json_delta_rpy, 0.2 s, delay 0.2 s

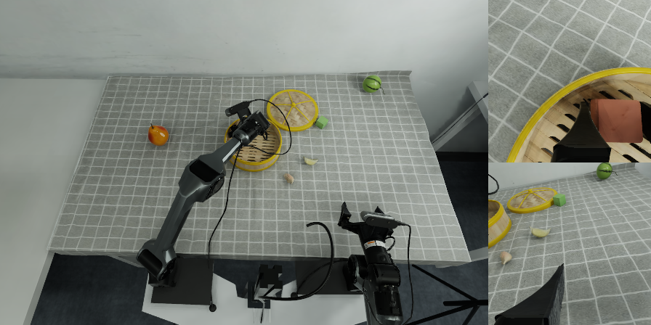R 169 -311 114, 91 -5 -40, -10 -99 -10, 100. L 507 71 51, 46 26 -85, 49 -87 -1, 49. Camera -114 32 942, 47 2 -88, 3 -100 -1

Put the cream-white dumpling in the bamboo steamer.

{"left": {"position": {"x": -10.8, "y": -2.5, "z": 26.9}, "rotation": {"roll": 0.0, "pitch": 0.2, "yaw": -0.6}, "grip": 0.50}}
